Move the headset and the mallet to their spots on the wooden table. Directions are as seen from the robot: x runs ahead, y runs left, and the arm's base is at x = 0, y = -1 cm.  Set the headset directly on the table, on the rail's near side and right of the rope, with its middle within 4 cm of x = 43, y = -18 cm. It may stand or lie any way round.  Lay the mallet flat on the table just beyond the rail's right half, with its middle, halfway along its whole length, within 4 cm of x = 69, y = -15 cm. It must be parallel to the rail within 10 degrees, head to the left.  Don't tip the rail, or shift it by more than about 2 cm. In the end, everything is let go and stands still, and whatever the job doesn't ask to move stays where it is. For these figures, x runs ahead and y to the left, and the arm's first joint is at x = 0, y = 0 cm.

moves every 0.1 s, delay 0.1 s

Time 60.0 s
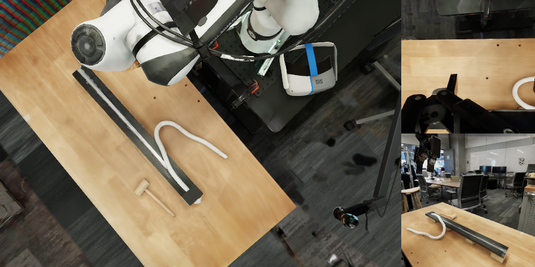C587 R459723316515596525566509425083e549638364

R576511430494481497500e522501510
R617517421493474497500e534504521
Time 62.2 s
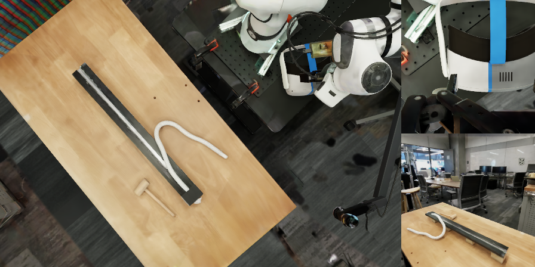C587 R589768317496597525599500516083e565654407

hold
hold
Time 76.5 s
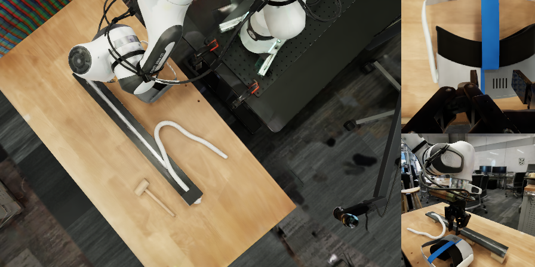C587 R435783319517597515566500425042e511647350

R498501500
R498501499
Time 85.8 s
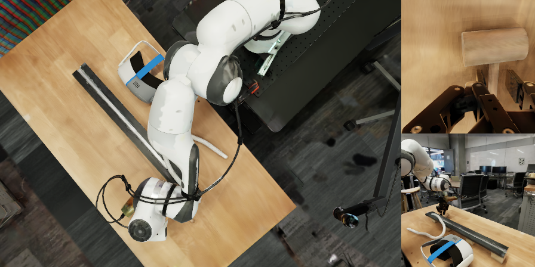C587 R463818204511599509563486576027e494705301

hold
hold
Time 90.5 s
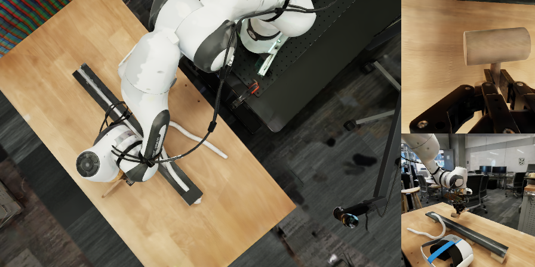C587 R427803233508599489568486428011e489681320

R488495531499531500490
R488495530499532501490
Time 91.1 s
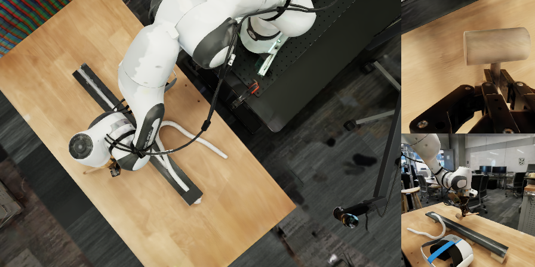C587 R417803243503599487532486406011e489678322

R489496529500532501490
R489496528500532501490
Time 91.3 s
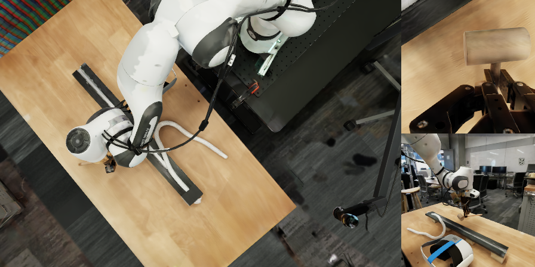C587 R414803246501599487518487403011e489677323

R489496528499532501490
R489497528499532501490
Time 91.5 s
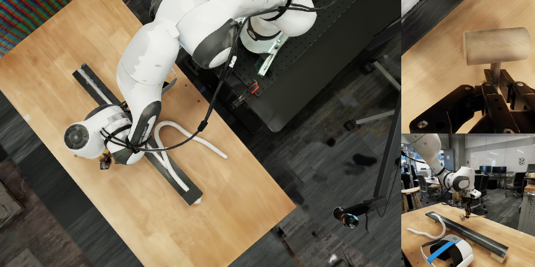C587 R411803249499599487504487401011e490677323

R489498529499532500490
R490500529499532500490
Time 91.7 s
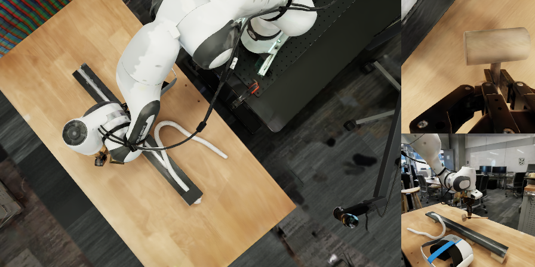C587 R408803252497599487489487401011e490677322

R490502528499531500490
R491506526499531501490
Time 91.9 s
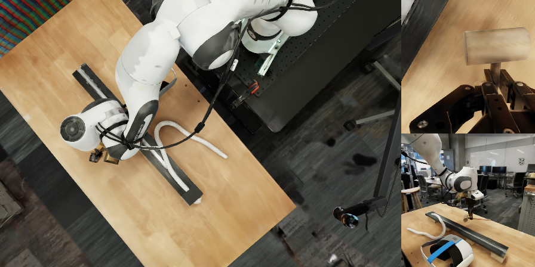C587 R405803255495599488475487404011e490677322

R492510524499532501490
R494519522499532501490
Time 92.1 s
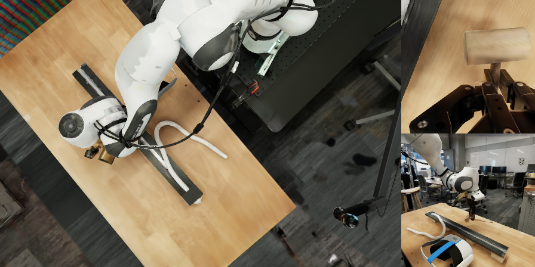C587 R402803258493599489462487408011e490677322

R495526519499531500490
R498524515499524500490
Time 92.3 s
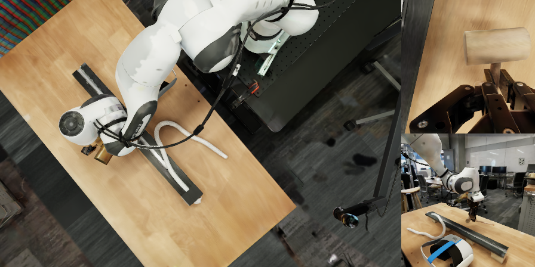C587 R401805260491599490449487415011e491678321

R499525511499519501490
R499523508499516501490
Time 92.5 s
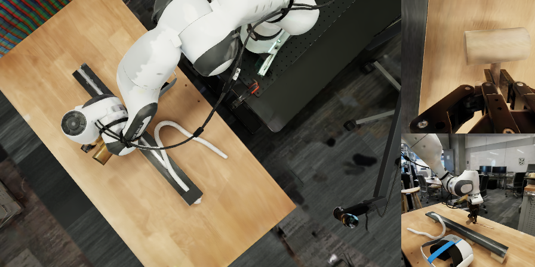C587 R400808262491599492440488421011e490679319

R499521507498515501490
R498519506498513501490
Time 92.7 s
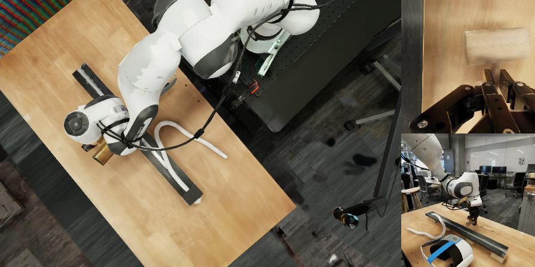C587 R400811262490599492436488424011e490681318

R497516506498511501490
R497515506499509501490
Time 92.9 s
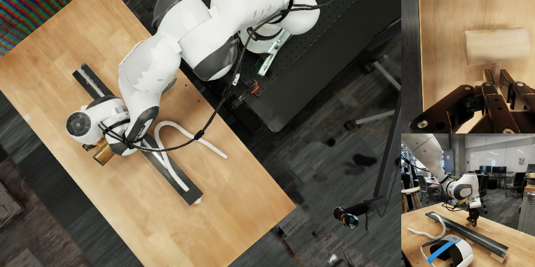C587 R401813262490599492433488427011e490682317

R497515506499507501490
R498514505499506501490
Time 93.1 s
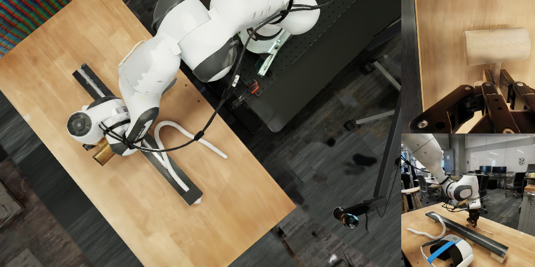C587 R400814263490599493431488429011e490683317

R498513505499505501490
R498512505498505501490
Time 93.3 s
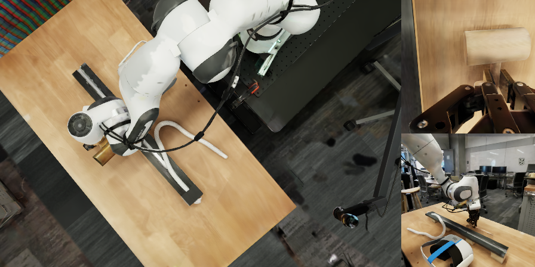C587 R400816263489599493431488429011e490683316

R498510505498505501490
R498508505498505501490
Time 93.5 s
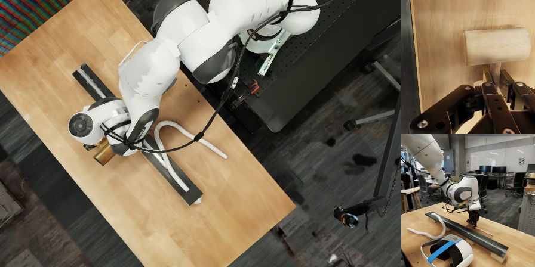C587 R400817262489599493431488429011e490684316

R498507505499504501490
R498506505499504501490
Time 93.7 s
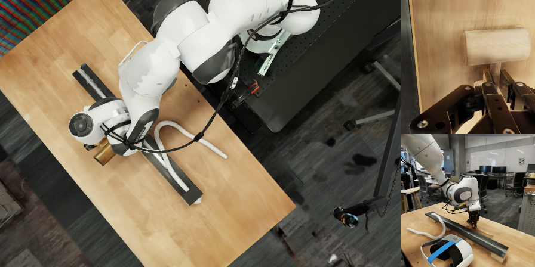C587 R400817262489599493431487429011e489684316

R499506505499504501490
R499505505499504500490
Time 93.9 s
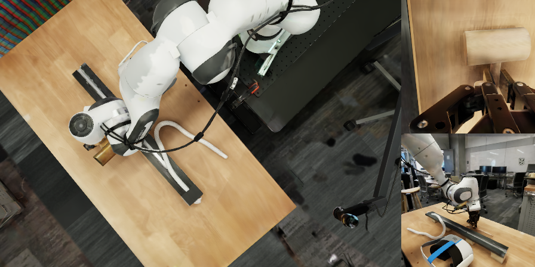C587 R400817263489599493430487430011e489685316

R501504504499503500490
R501502503
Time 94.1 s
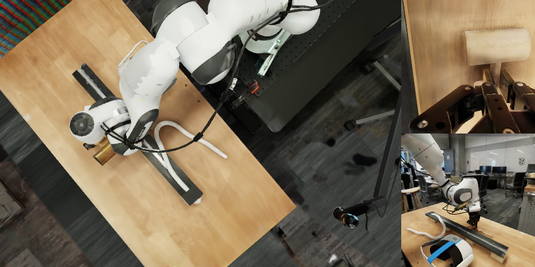C587 R400818263488599493429487431011e489685316

R502500503
R502500503
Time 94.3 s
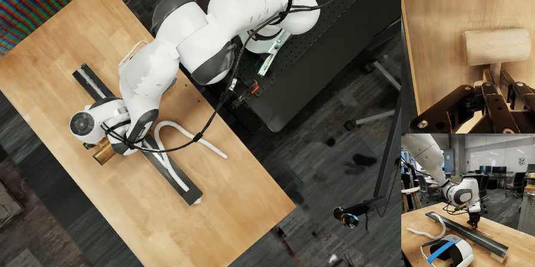C587 R399818263488599492428486432011e489685316

R502500503
R502500503
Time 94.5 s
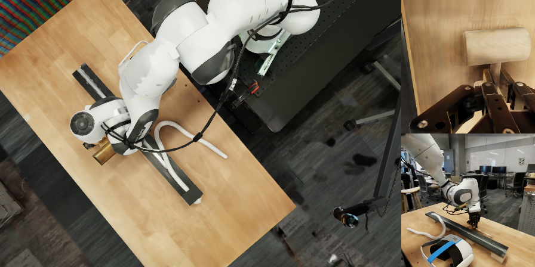C587 R399818263488599492428486432011e489685316

R503500503
R503500502
R503500502
R503500502
R503499502
R503500502
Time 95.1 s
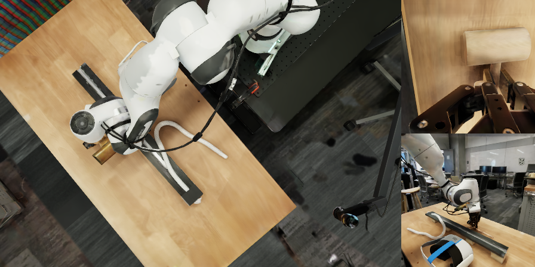C587 R399818263488599492428486432011e489685316

R503499501500499499521
R503499500500499499521
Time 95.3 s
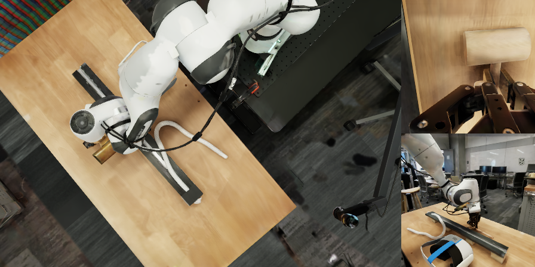C587 R399819264488599492428486433011e489685316

R502499499500499499521
R500497498500499500512
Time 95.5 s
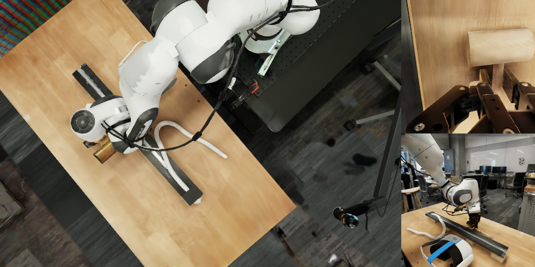C587 R400819265489599492427486433024e489685316

R497482496
R496469495
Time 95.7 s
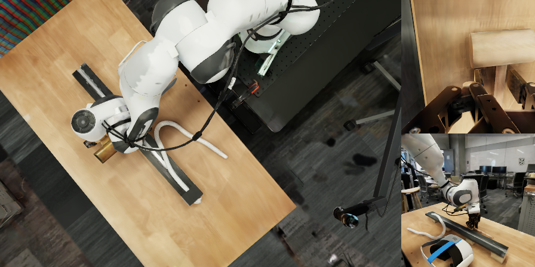C587 R400819265489599492427486433032e489685317

R496450495
R498437497
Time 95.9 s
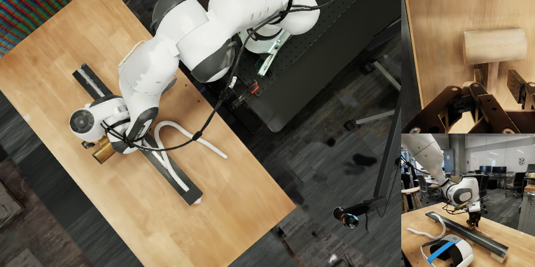C587 R399815263488599491427485433032e489683317

R499434499
R501436502
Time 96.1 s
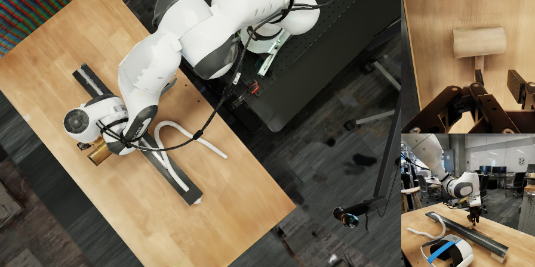C587 R398807262488599490427484433032e491679319

R502458504503499499500
R503478506504499500500
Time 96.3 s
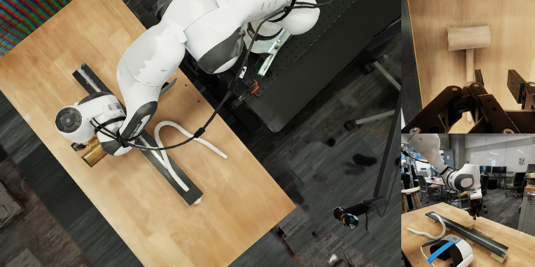C587 R398797261488599489427484433032e493674320

R503495506504499500500
R503503505504499500500
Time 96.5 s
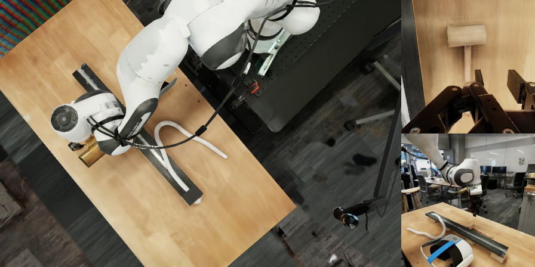C587 R398793261489599489428484433032e495672321

R501503504504499500500
R499501503503499501500
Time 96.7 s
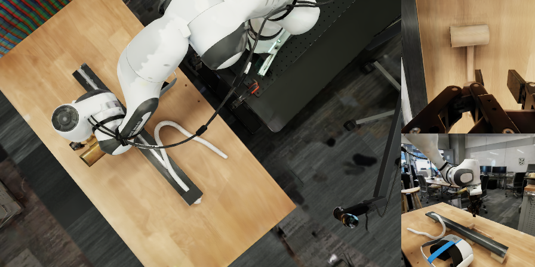C587 R399793262489599490428485433032e495671321

R499500501
hold
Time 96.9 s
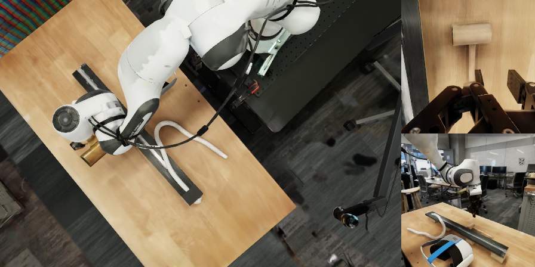C587 R399793262489599491428485432032e495671321

hold
hold
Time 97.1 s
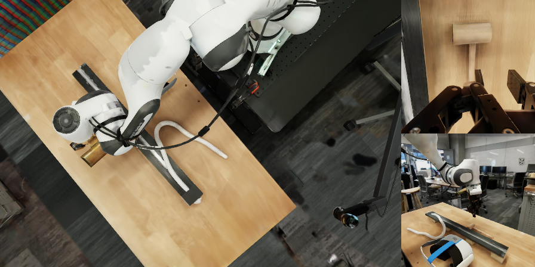C587 R399793262488599492429486431032e496671321

hold
hold
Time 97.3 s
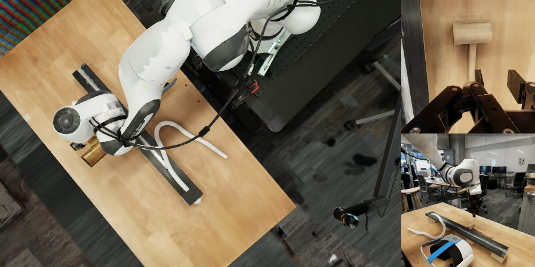C587 R399793263488599492429486431032e496671320

hold
hold
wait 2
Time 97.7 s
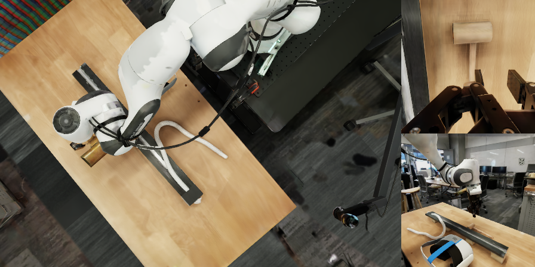C587 R399793263488599492429486432032e496671321

hold
hold
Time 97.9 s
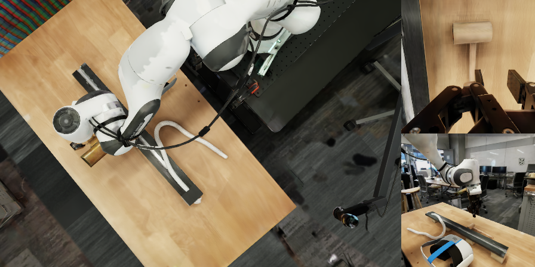C587 R399793263488599492428486432032e496671321

hold
hold
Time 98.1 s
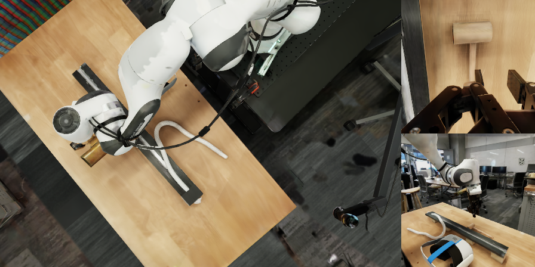C587 R399793263488599492428486432032e496671321

hold
hold
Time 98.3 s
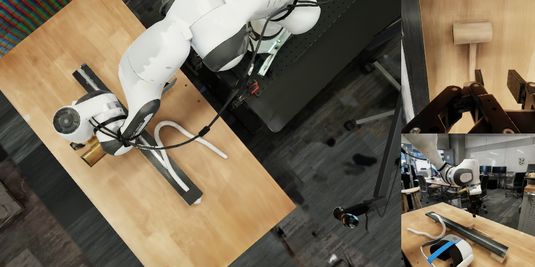C587 R399793263488599492428486432032e496671321

hold
hold
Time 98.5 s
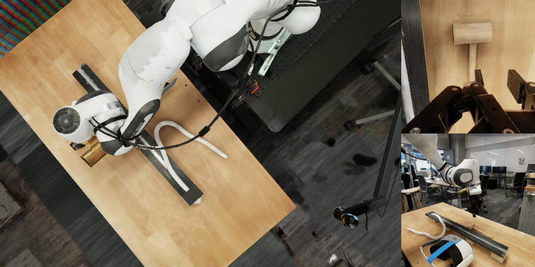C587 R399793263488599492428486432032e496671321

done
